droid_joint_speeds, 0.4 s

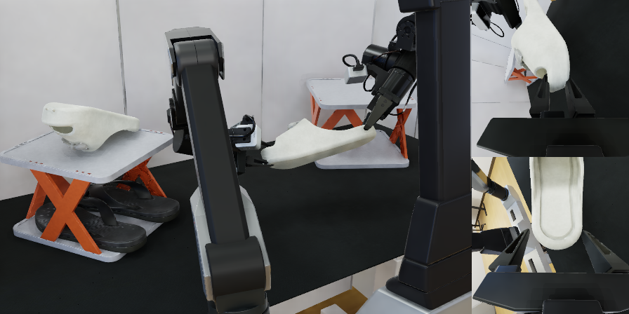R joints 13 100 -65 39 44 -31, 268 -151 182, -9 74 -67, 69 -44 -58, 94. L joints -20 124 -74 10 -65 125, 336 44 142, -18 -92 -33, -49 38 -78, 27. Camera -490 621 553, 79 -48 -38, -52 -85 -1

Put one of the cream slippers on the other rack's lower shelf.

[0.07, 0.01, 0.08, -0.15, -0.02, 0.10, 0.00, 0.00, 0.00, 0.00, 0.00, 0.00, 0.00, 1.00]
